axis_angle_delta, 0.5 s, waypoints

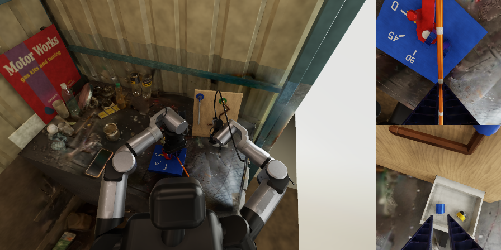R 551 -267 58, 51 -1 -86, 17 -98 10, 23. L 423 -17 122, 0 0 -100, 43 -90 0, 7. Camera -115 -40 1040, 63 -4 -78, -6 -100 0

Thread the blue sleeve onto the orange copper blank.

right position: 0.5 -0.1 -1.8; rotation: -0.23 0.26 -0.94 0.3; gripper: 2.2
left gripper: 0.0
